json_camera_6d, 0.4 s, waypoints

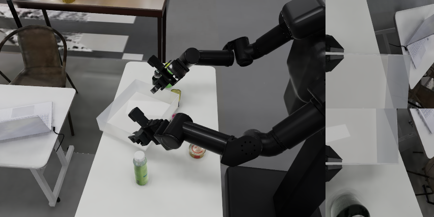R -46 -96 1462, -52 41 75, 49 -58 65, 4. L -135 129 1232, -64 20 74, 48 -65 59, 5. Camera 1050, 0 -71 -70
{"right": {"position": [-0.046, -0.096, 1.462], "rotation": [-0.705, -0.702, -0.098, 0.487, -0.580, 0.653], "gripper": 0.004}, "left": {"position": [-0.135, 0.129, 1.232], "rotation": [-0.602, -0.735, -0.312, 0.484, -0.646, 0.590], "gripper": 0.005}}

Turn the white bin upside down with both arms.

{"right": {"position": [-0.049, -0.103, 1.454], "rotation": [-0.700, -0.706, -0.103, 0.485, -0.576, 0.659], "gripper": 0.000}, "left": {"position": [-0.136, 0.122, 1.224], "rotation": [-0.599, -0.735, -0.318, 0.483, -0.648, 0.589], "gripper": 0.000}}
